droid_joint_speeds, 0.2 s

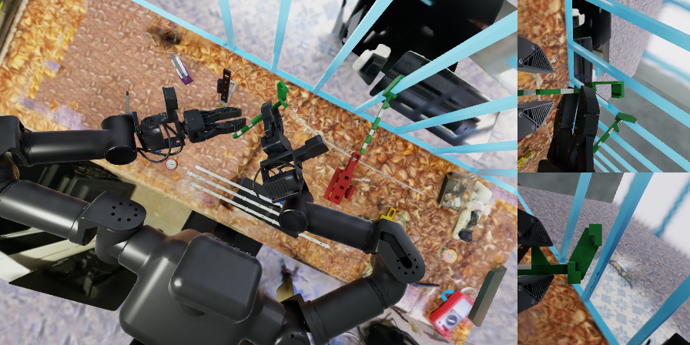R joints 88 -146 -74 -137 -137 -51 -47, 465 91 242, 68 54 -49, -5 -64 -77, 34. L joints -35 104 -65 -146 103 -15 -2, 395 156 239, 68 -68 -26, -49 -69 53, 34. Camera 295 32 996, -1 -1 -100, 52 -86 0

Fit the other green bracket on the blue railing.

[0.03, -0.01, -0.02, 0.03, -0.01, -0.01, 0.03, 1.00, 0.03, -0.05, -0.05, 0.02, -0.08, -0.10, 0.00, 0.67]
